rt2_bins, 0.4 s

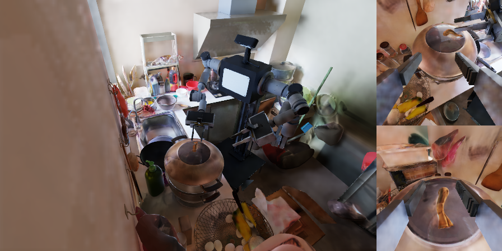R 603 175 431, 74 61 -26, 64 -77 0, 45. L 521 352 498, 56 -55 -61, -70 -71 0, 50. Camera 1115 711 1113, -50 -60 -62, -76 64 0

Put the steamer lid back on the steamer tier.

0 104 107 146 128 128 128 131 128 128 128 128 128 128 121
